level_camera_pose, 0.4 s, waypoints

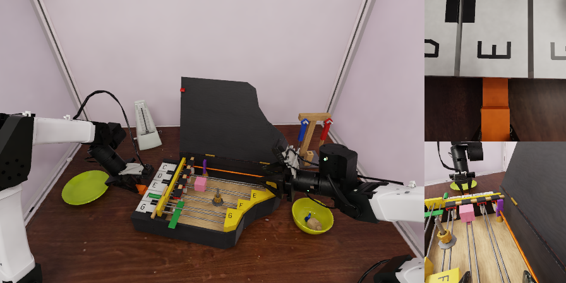R 137 460 431, -86 26 45, 47 1 88, 45. L -255 586 493, 48 87 -10, -22 1 -98, 22. Camera 630, 0 62 78, 100 1 0
R534615358414526545547501588045 L436647373548587490478501402022

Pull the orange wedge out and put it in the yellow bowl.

R534615358415527544546501589045 L427639375548587488477500403000
